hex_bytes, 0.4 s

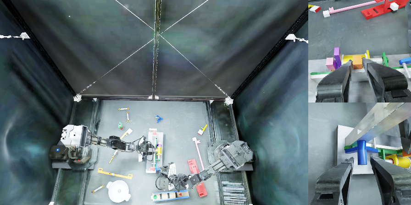R 64 1166 120, -68 61 40, 4 -52 85, 24. L 37 1154 235, 91 41 -1, -5 9 -100, 13. Camera 1244, 2 89 45, 100 -2 0

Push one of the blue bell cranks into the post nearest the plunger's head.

7FB82A6687FF7FE82A679800800800800800800FFF
